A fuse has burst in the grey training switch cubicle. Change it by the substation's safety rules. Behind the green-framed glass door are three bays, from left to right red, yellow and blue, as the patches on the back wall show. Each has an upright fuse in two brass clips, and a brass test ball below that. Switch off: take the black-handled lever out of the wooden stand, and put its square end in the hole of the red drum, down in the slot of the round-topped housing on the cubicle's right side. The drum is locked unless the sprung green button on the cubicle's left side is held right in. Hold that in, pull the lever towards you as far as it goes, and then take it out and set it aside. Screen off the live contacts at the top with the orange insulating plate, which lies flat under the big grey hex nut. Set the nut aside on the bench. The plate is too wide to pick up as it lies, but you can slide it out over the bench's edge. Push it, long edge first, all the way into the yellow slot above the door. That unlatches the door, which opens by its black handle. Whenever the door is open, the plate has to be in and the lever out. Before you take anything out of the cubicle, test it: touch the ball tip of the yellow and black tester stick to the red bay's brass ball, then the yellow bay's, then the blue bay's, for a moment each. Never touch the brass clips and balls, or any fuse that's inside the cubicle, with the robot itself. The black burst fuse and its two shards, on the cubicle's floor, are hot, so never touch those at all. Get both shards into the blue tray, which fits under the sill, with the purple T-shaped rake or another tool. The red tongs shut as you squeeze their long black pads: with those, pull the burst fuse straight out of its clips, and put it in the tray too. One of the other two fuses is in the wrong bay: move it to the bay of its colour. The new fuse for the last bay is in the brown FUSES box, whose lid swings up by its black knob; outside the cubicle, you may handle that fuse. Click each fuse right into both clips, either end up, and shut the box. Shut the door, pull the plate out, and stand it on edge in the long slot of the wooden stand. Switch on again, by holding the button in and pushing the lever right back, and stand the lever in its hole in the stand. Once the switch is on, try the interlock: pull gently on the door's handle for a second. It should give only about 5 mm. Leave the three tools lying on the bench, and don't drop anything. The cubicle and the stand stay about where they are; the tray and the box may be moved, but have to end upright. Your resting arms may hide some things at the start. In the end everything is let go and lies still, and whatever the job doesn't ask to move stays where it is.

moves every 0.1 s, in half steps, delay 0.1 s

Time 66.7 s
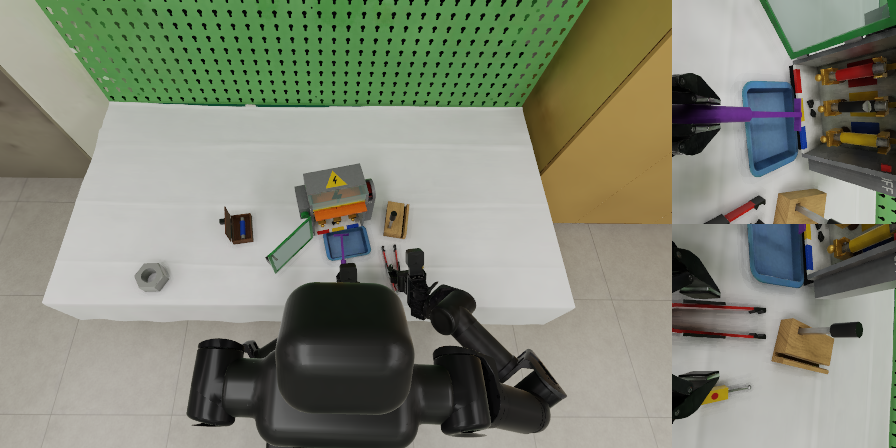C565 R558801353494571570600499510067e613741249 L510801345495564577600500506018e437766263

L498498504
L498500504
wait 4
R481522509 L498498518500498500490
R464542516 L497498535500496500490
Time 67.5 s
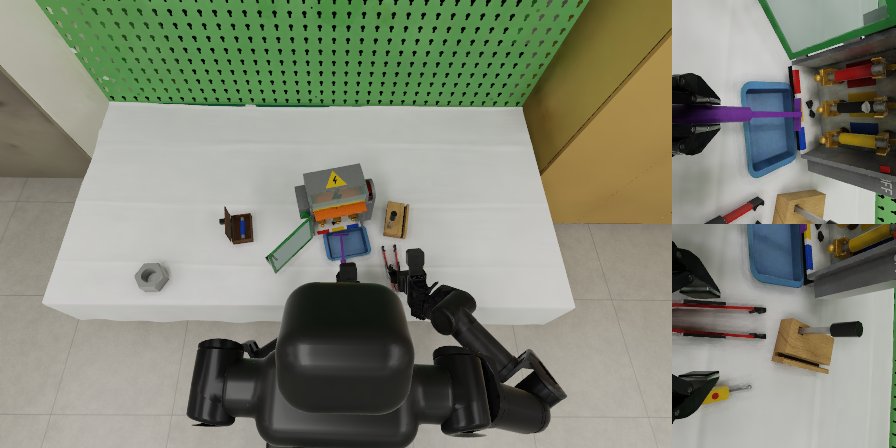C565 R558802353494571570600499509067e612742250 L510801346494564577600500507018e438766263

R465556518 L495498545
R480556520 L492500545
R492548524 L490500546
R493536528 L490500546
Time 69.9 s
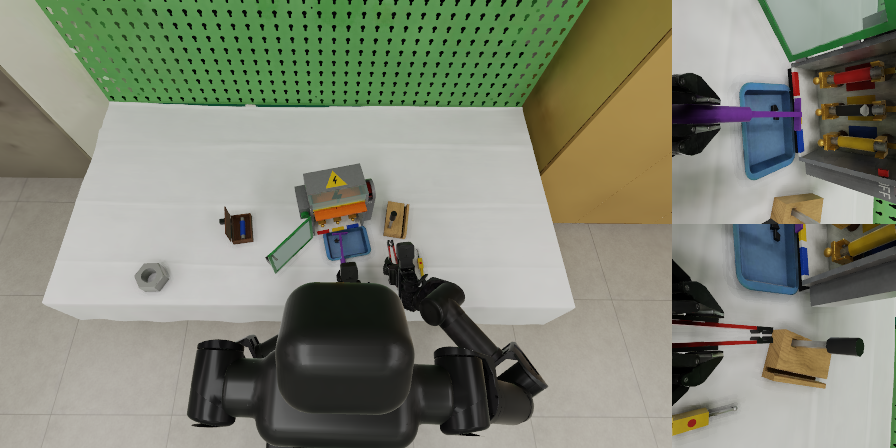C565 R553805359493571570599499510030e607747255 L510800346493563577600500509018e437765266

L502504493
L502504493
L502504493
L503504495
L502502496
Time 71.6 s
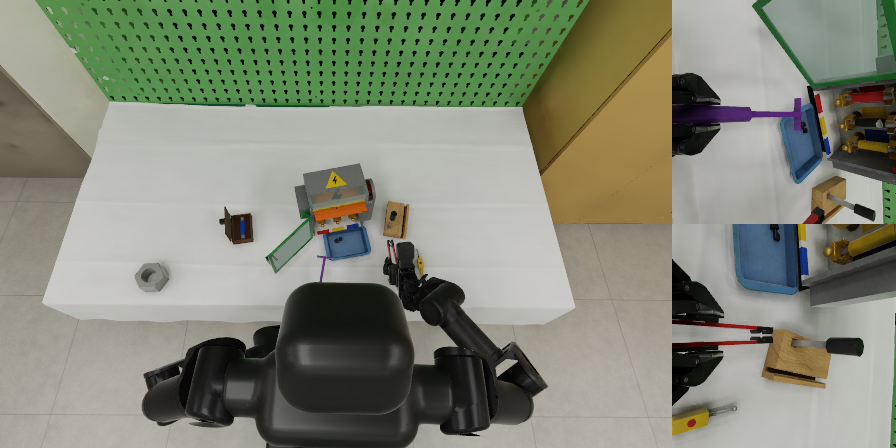C565 R552804360495571571600498509030e604749256 L482800321517563576598498480018e395744253

R403500485 L363504446500526506490
R385500482 L363502446500526506490
R369498483 L363506443500526506490
R369498483 L363508446500528506490
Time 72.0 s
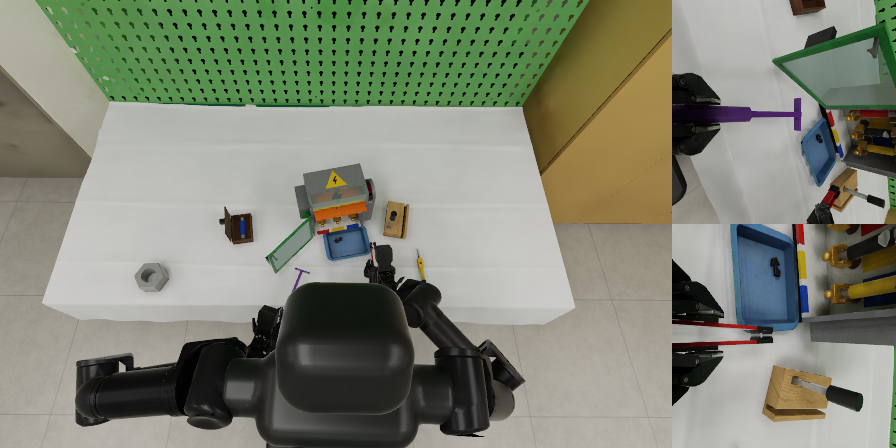C565 R534804357495571571600498509030e595755258 L460799313529562572593498464018e375718255

R371500482 L360516467498518507490
R369502480 L359516495498506507490
R369502480499496501490 L387516551498484504490
R369500480 L411518596498466504490
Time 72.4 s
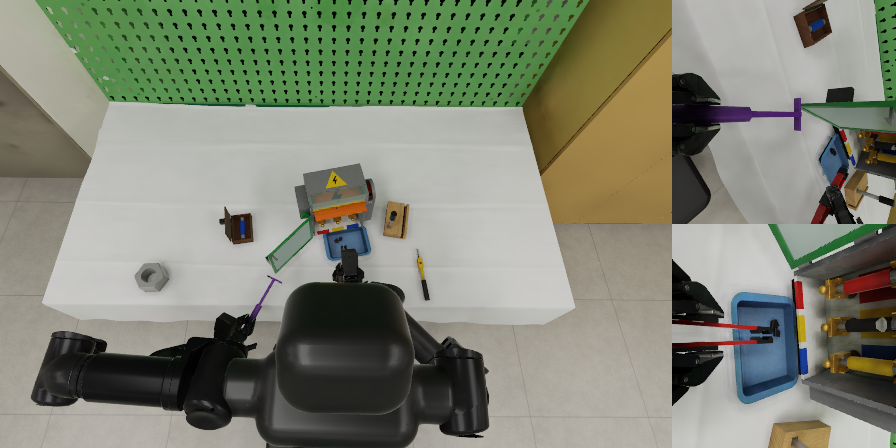C565 R505804353494571571599499510030e575762262 L430802311531565569592499460018e370698262

R379506482 L441510626504460502490
R383512481 L452510632506460500490
R430538488 L474530591507474499490
R469558493e489496518 L490550549507490499490
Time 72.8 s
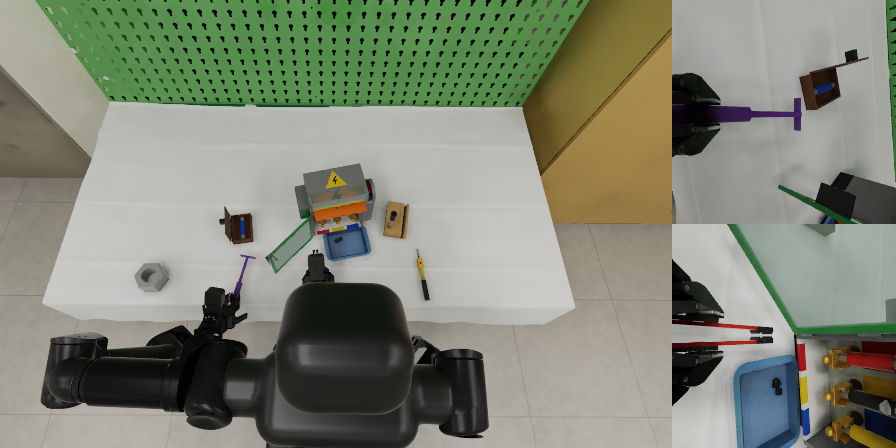C565 R486806351493570571599499511030e561764264 L420806330513565575598500483018e371702262

R499556496e510496520 L496552517
R501538499 L498534513
R500518500499498499539 L499514511503498500517
R501510499499500499539 L500502508500498500517
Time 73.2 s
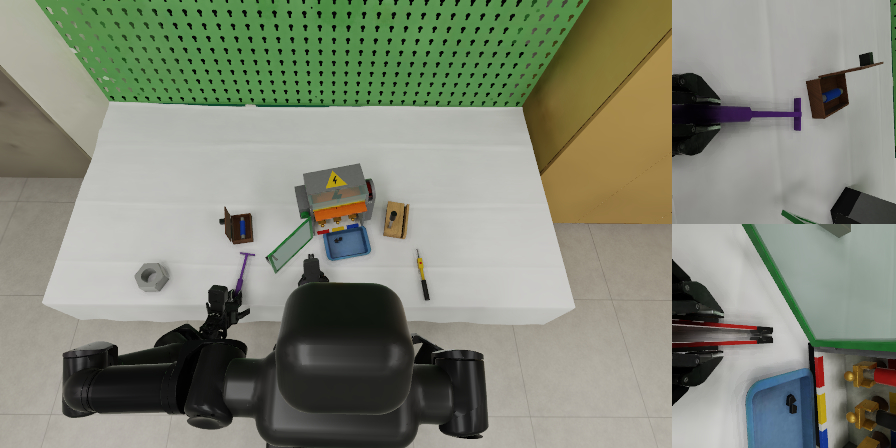C565 R483814350493571570599499511035e559763267 L420815333511564576599500486019e373712258

R499504499500500500528 L497498505500500500513
R500504497499500501509 L498494507
R500504497 L498496507
R500504497 L500498506
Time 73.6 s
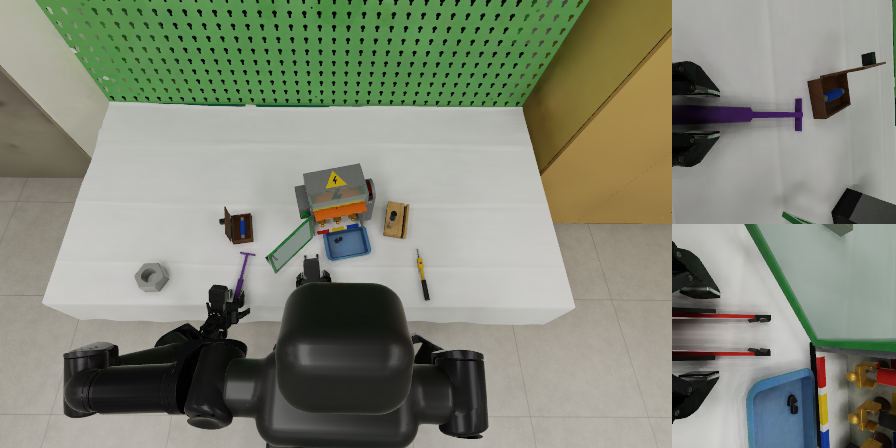C565 R483815350493571570599499511067e559763267 L420816333511565576599500486033e373713258

L500498506
hold
hold
hold
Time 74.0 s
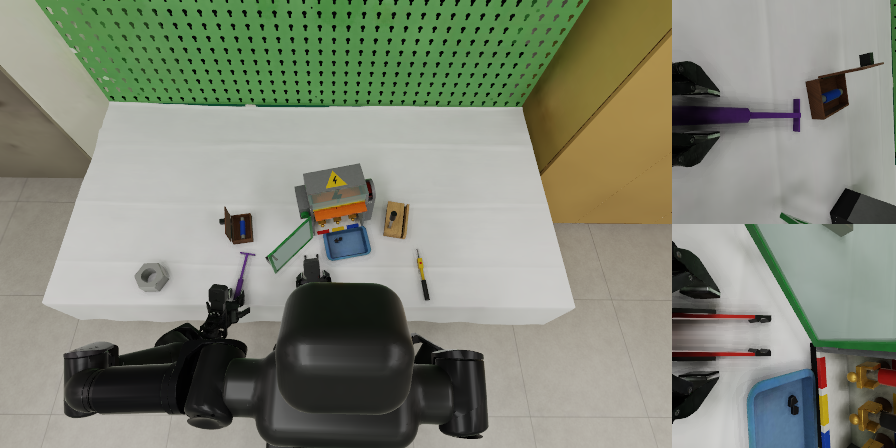C565 R483815350493571570599499511067e560763267 L420815334511564576599500486033e373713258

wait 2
R502470490
R504440483
R536424492508492503500 L497472484
R571428498512486505500e607486503 L495446467
R613450512515482505500e646470498 L531442454496500501500
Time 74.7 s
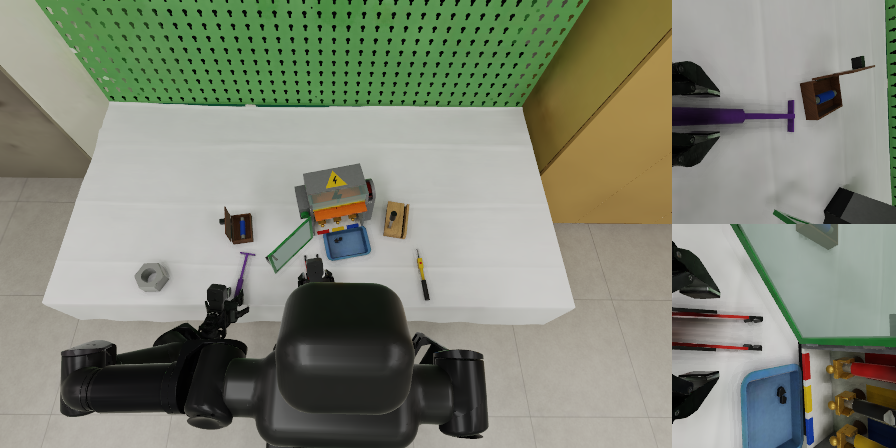C565 R488804347489570571599501515067e568762266 L419811333511563577599500486033e372710259

R625458522519476507500 L569446449491498502500
R639466526520478504500 L611464465492498500500
R638468522520478504500 L631486482490498498500
R636470520520478504500 L641490505492494497500
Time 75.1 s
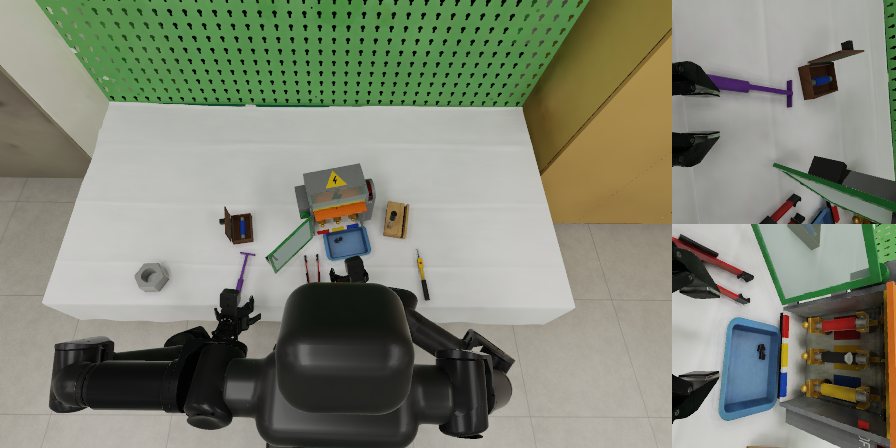C565 R512796351472559576595504532067e598751263 L434803325507567573599502488033e373709260

R638472519520476504500 L642486518495492497500
R638472519518476505500 L638486540499486496514
R642476520518478502500 L634488557500482494514
R638478519518480502500e550422472 L628492571502480493523
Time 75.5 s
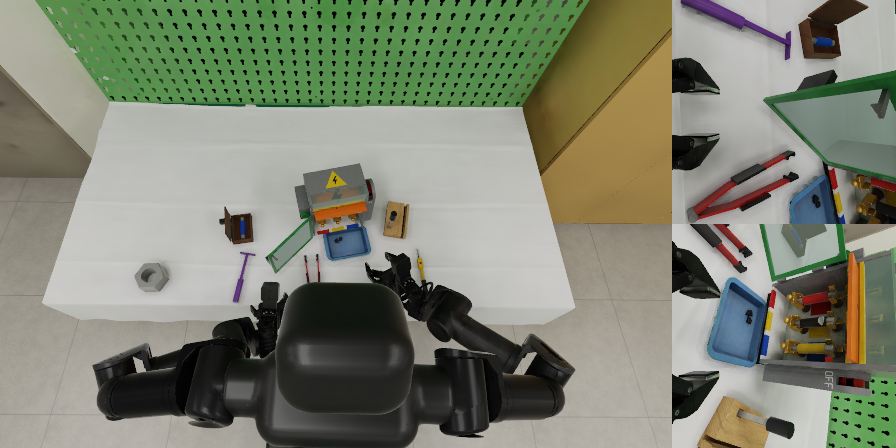C565 R538789355454546576587504550067e620732257 L459802329501571571600503496041e385734257

R635480519517480504500e534440478 L622496576502480493516
R611486513513484502500 L599498562502482496517
R590490513510488499500 L580496547500486497510e605562518
R545494508506494500500 L543498524499494499506e561532502
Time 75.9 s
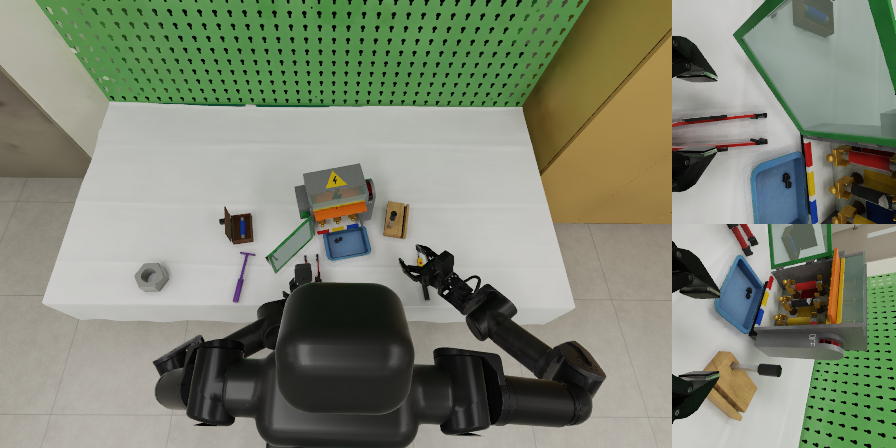C565 R562784358442536573578500562067e627720253 L480802342492570571600501510064e407756263

R518498505 L515498508
hold
L499504496
L499504496
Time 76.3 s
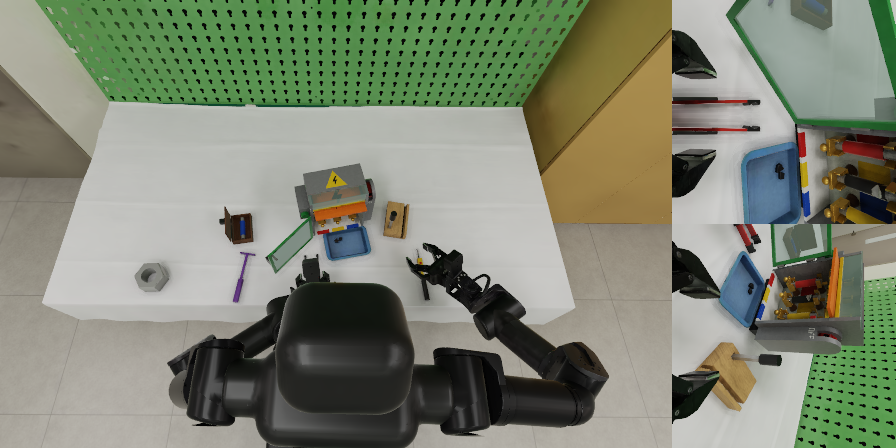C565 R566784359441535573577499563067e627719253 L484802345492570571599500511067e414759263

L499504496
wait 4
L503522506
L502542511
L504554513
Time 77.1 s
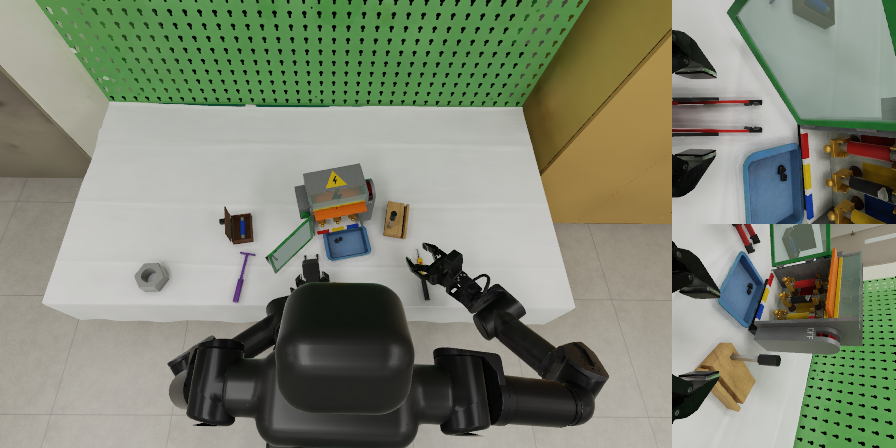C565 R566784359441535573578499563067e627719253 L483805345492570570599501511067e414759263

L503552516
L502542520e521510497
L501532526e520508498
L499516514
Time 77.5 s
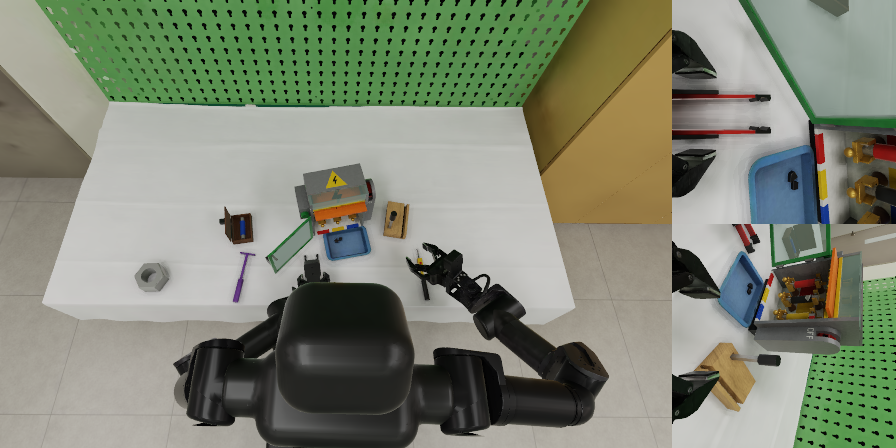C565 R566784359441535573578499563067e627719253 L484815349492571570599501511067e417761263

L500504506
L501496504503500500460
L501496504503500500460
L503498500501500499464
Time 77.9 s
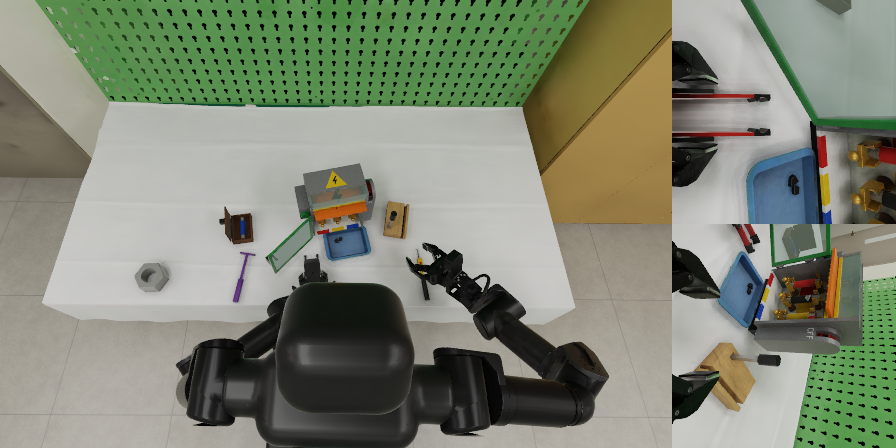C565 R566784359441535573578499563067e627719253 L483816350491570571599501511047e419761263

L503500500500500500482
L501500499500502500490
L501500499500502500490
L501500499500500500490
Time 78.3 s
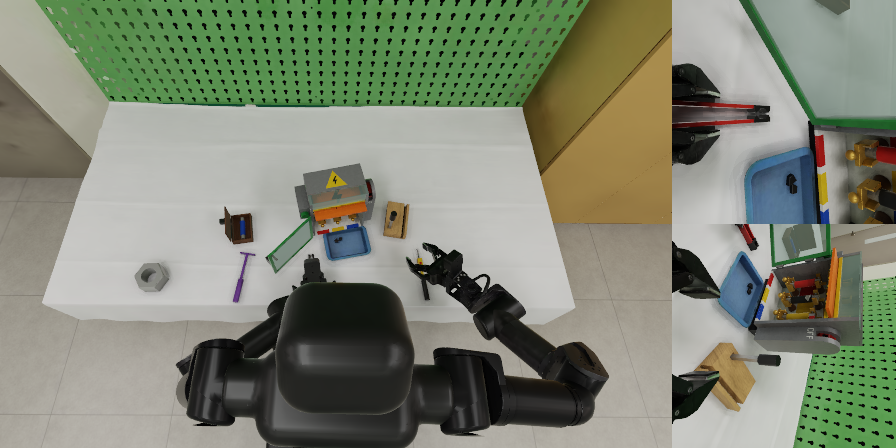C565 R566784359441535573578499563067e627719253 L484816350492570571599501511030e419761263

L503474500
L504448502
L525418518503506497490
L542404529503510497490
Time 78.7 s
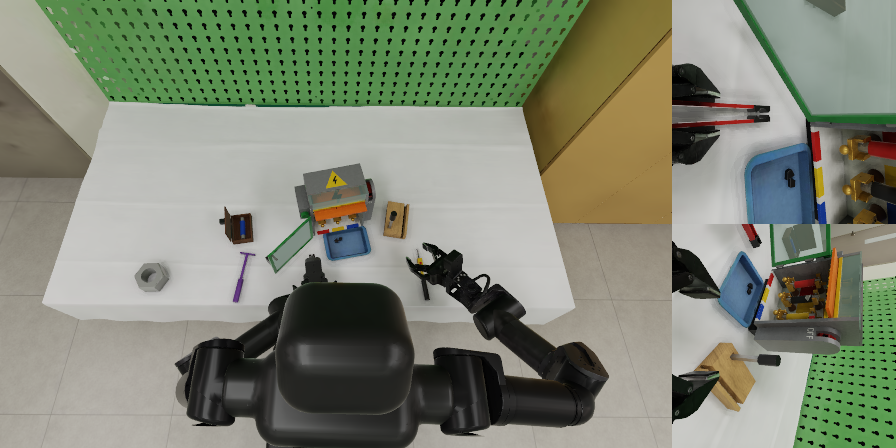C565 R566784359441535573578499563067e627719253 L485810349492571570600502510030e419761264

L564400542504512499490e550510544
L578402548506514497490e568512552
L578414557504510496507
L567420566503508497500
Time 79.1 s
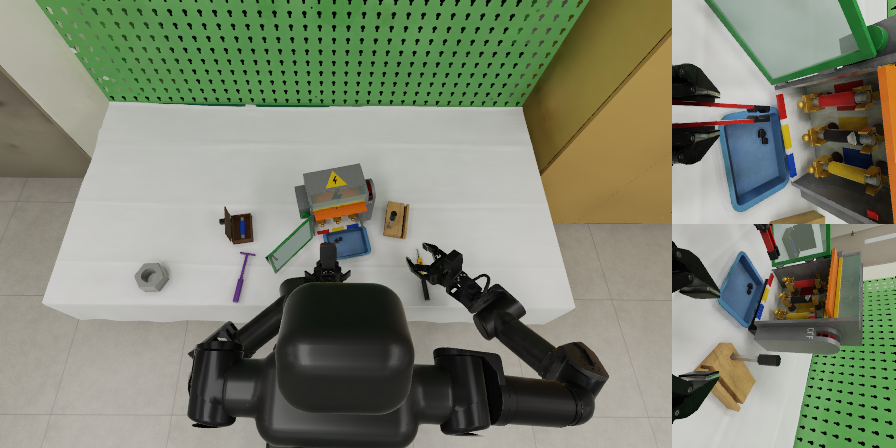C565 R566784359441535573578499563067e627719253 L498794355499571570600502500030e427762273

L542446570503500497514
L519464572504492499506
L505484541503494500500
L500488518
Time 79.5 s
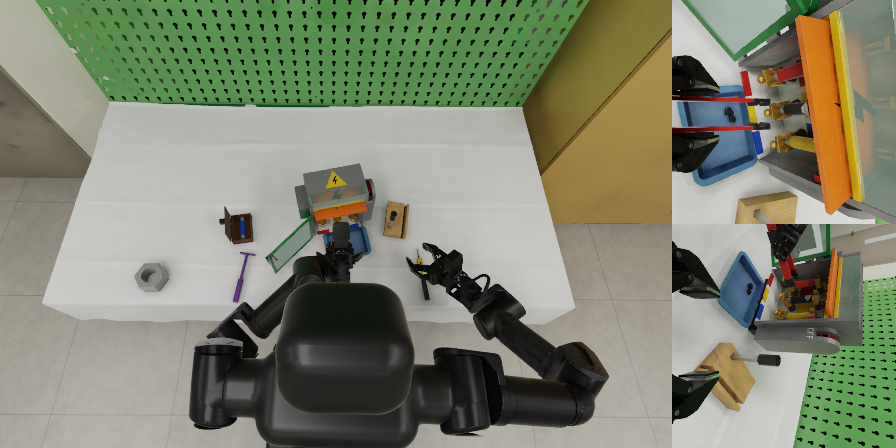C565 R566784359441535573578499563067e627719253 L506785366500571570600501500040e437761283

L498496507
L497496505
L497496505
L498496504
L498496504
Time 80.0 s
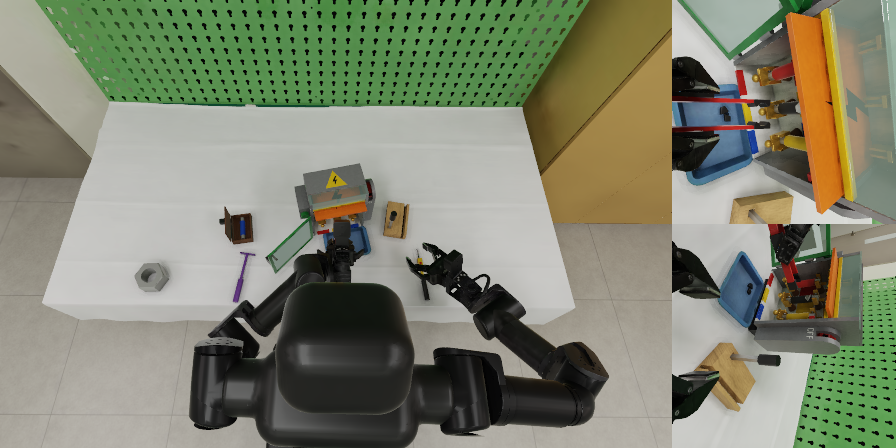C565 R566784359441535573578499563067e627719253 L506785367499571571600501500039e438761284

L499496501
L499498501
hold
hold
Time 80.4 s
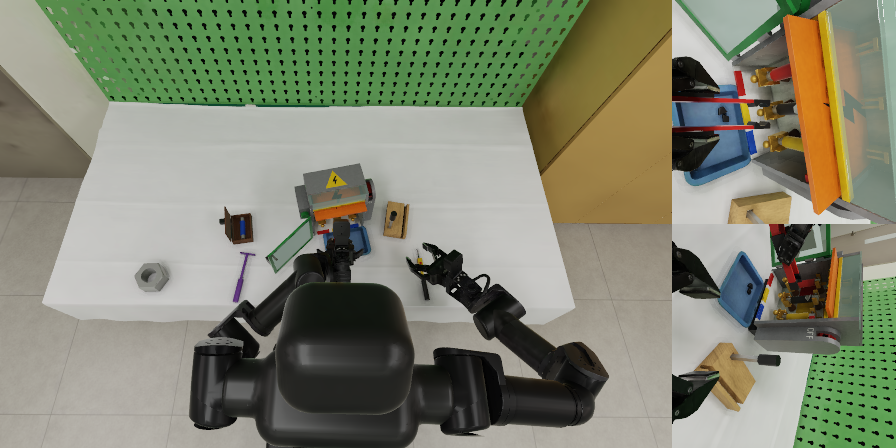C565 R566784359441535573578499563067e627719253 L506785368499570571600501500039e438760285

hold
L498500515499500499504
L494500529
L491500538
L495500534
L498500534
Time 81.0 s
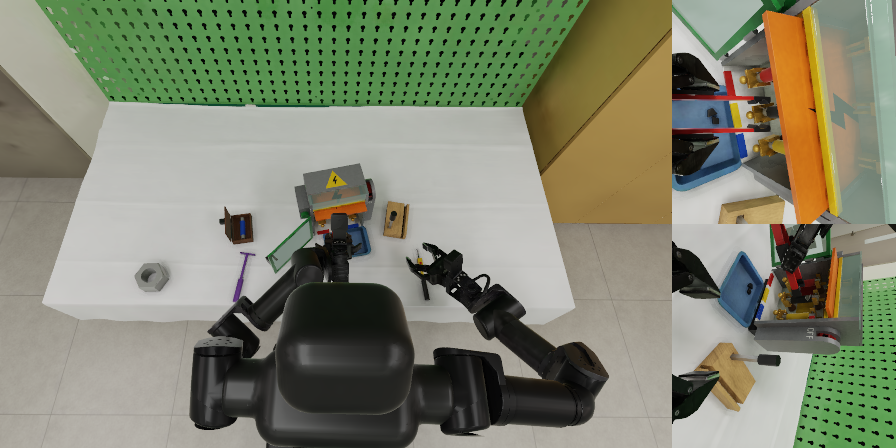C565 R566784359441535573578499563067e627719253 L505785373500571571600500500043e438759288

L498500534e498482534
L497500535e495480537
L494500535
L497500521
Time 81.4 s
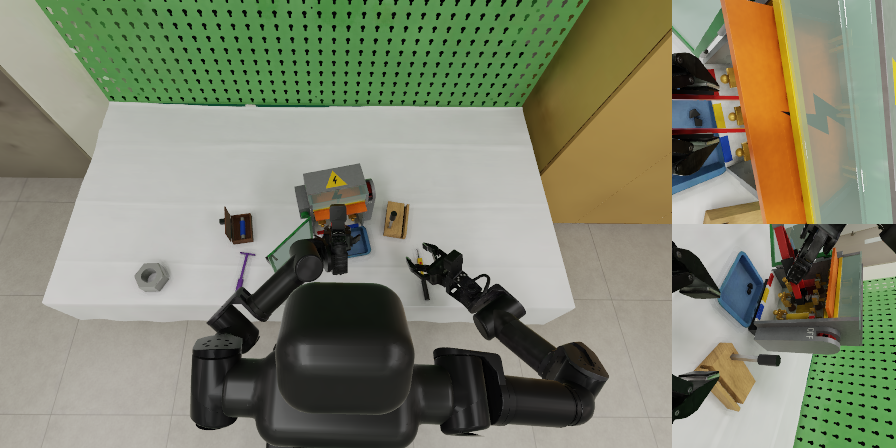C565 R566784359441535573578499563067e627719253 L504784380500571571600500501043e437756293

L500502506
L501502499499500501476
L503502497499500501476
L503502497499500501483
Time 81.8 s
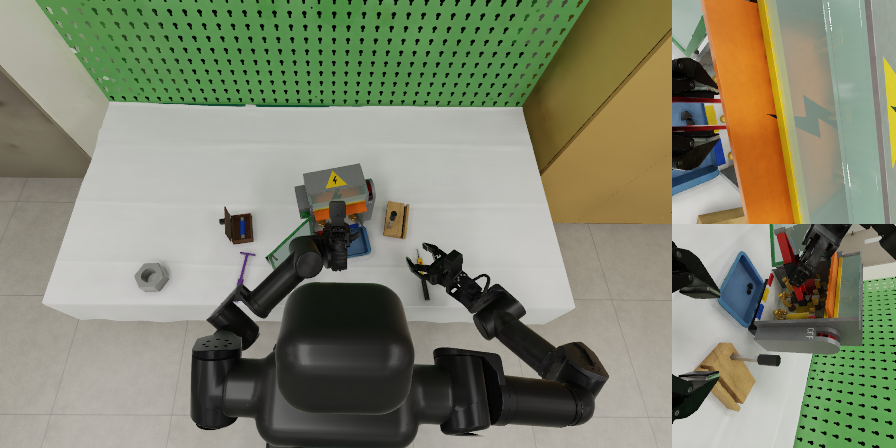C565 R566784359441535573578499563067e627719253 L504784382499571571600500501035e437756294

L500502500499500501487
L500502500499500501487
L500502500500500500487
hold
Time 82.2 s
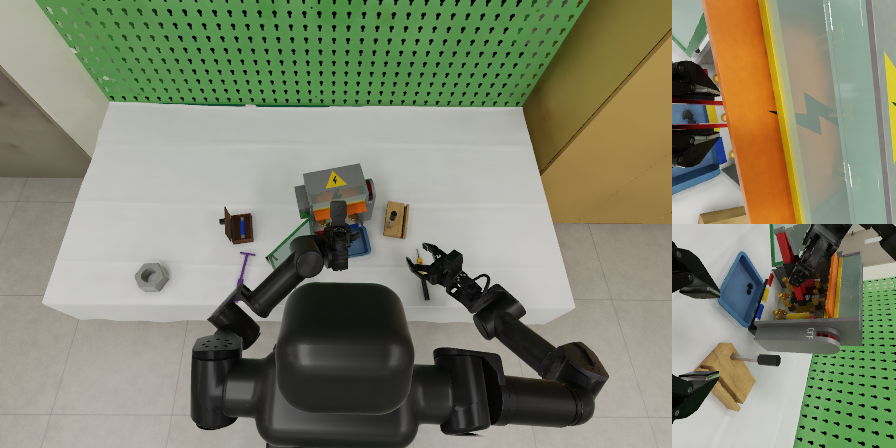C565 R566784359441535573578499563067e627719253 L504784382499571570600501500034e438756294

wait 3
L500502492
L502500485
L504500478
L507502475
L506500468
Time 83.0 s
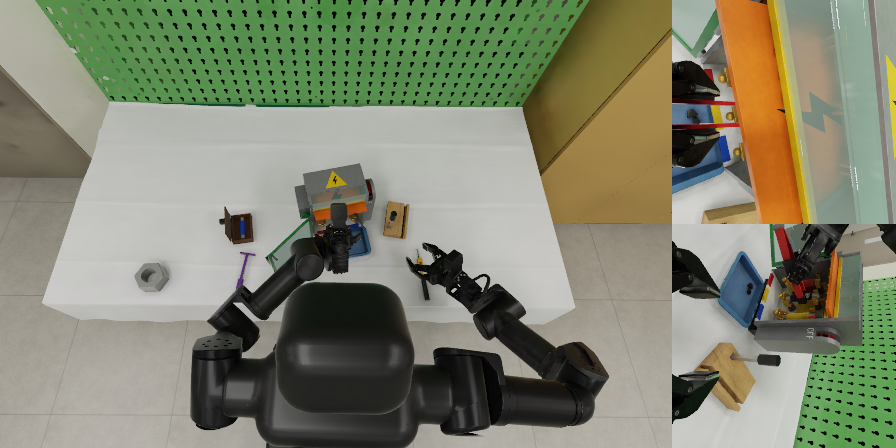C565 R566784359441535573578499563067e627719253 L505784379499571571600500501034e437756293

L508498461e488504492
L516498443e488508481
L518500430499500499490
L523502439488490478490
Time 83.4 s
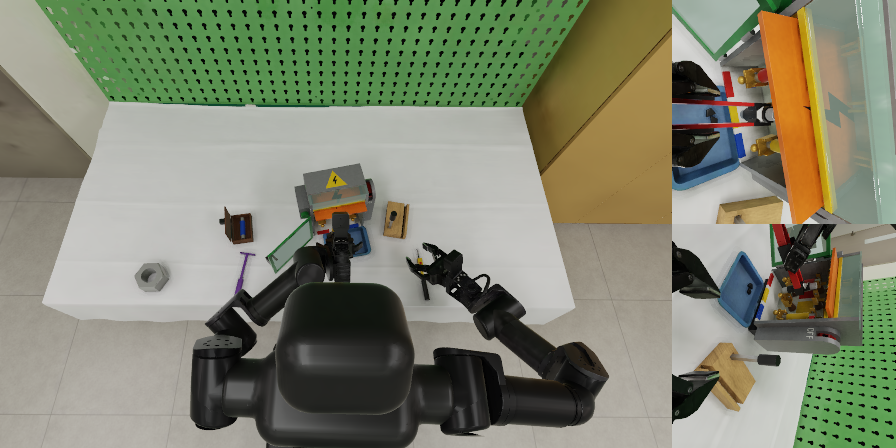C565 R566784359441535573578499563067e627719253 L506783371498571571600501502034e436758289

L525506453479480462490
L523504466474468450490
L526504463471464443490
L528506462469464439490e513516451
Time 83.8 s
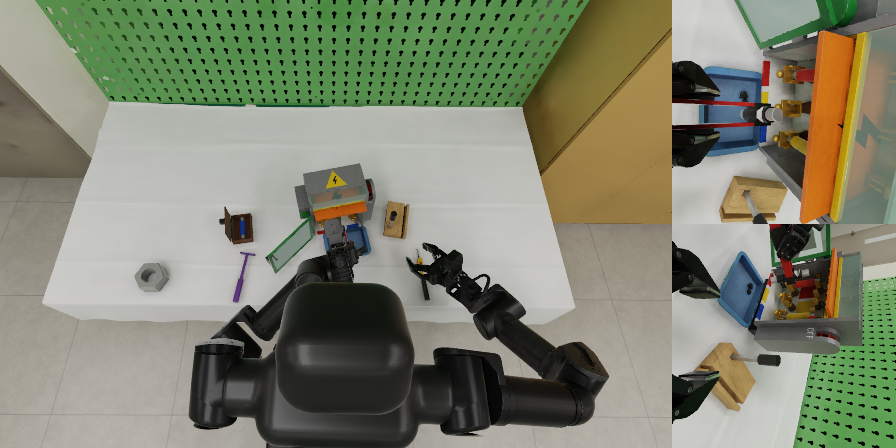C565 R566784359441535573578499563067e627719253 L511784362511580559592470524034e440763279

L526506463469464439490e505512455
L517508480472462445490
L513510494475458445490
L508514506475454445490e523508460
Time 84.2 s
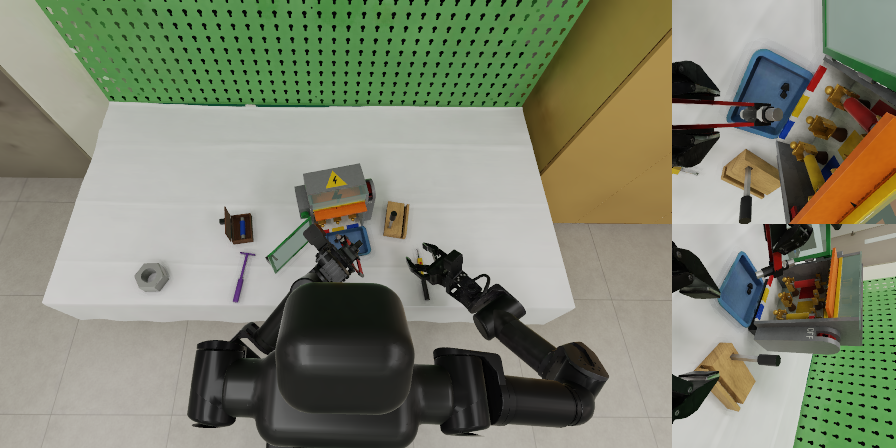C565 R566784359441535573578499563067e627719253 L515784358530582549562444555034e444765269

L505520512473452446490e519504470
L500520518475452448490
L503518516475454448490
L501520516475452448490e509500489
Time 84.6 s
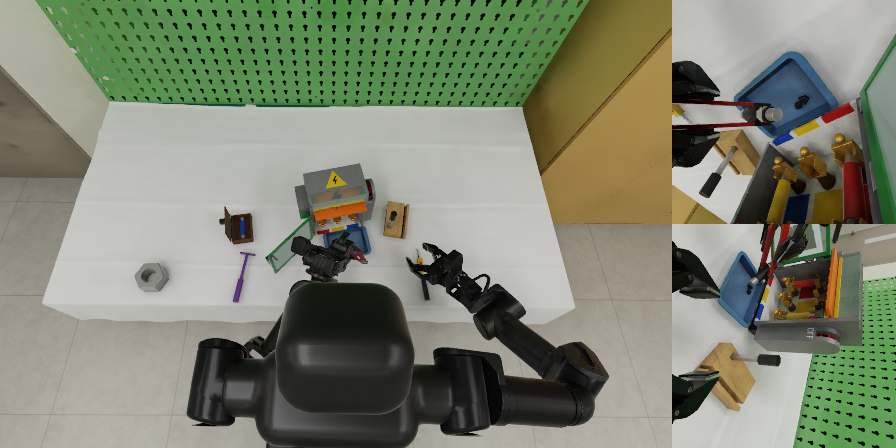C565 R566784359441535573578499563067e627719253 L516787362544576548520440577034e449766264

L500520518476452449490e496500501
L498526518477456459490
L495528521475456466490
L496526520479464471490e499498520
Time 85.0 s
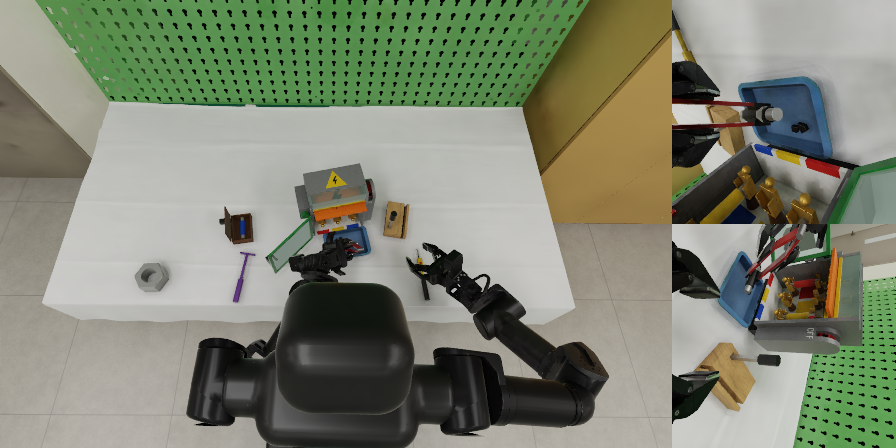C565 R566784359441535573578499563067e627719253 L515793366551569552472456586034e450766263

L499520517486472478490e493498519
L498524510492486491490
L503528503497496497490
L503518500499500499514
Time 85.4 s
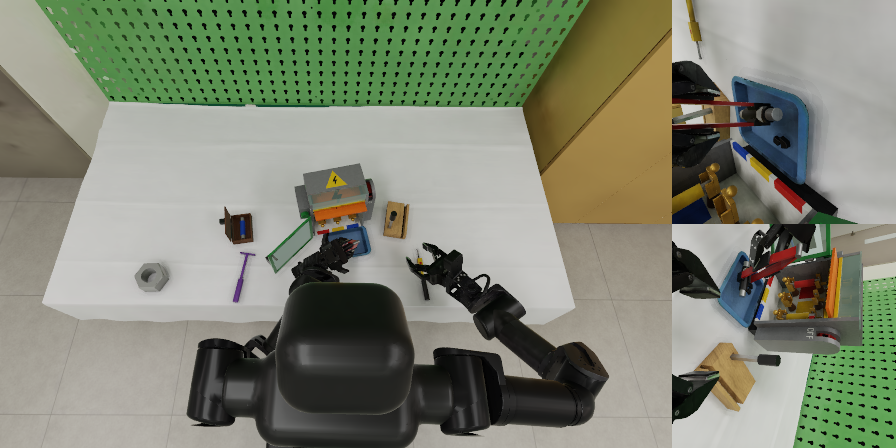C565 R566784359441535573578499563067e627719253 L514798368551567554453469583034e450766265

L500508497499500499509e486500505
L501500499501500499506e487500506
hold
hold
